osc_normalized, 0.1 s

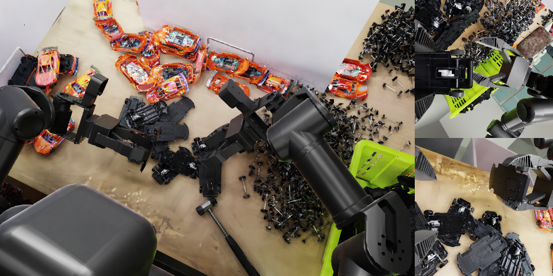R 375 -15 119, -49 58 -65, 86 18 -48, 66. L 314 105 148, 7 -98 -18, -63 -18 75, 54. Camera 107 -149 1014, 32 15 -94, 43 -90 0

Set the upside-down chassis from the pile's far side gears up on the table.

[-0.012, -0.120, -0.071, -0.009, -0.170, 0.143, -0.38, -0.042, -0.004, -0.031, 0.187, -0.084, -0.097, 0.19]
